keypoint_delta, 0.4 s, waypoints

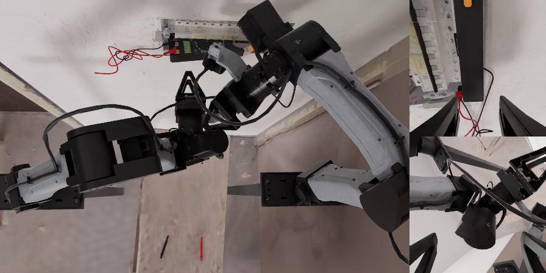R 88 734 152, -55 77 -33, 48 61 62, 94. L 34 890 257, -3 14 99, -1 99 -14, 43. Camera 918, 8 99 14, 100 -8 0

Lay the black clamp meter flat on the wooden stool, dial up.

R497491505495491496490499506 L506495518502504499503495500
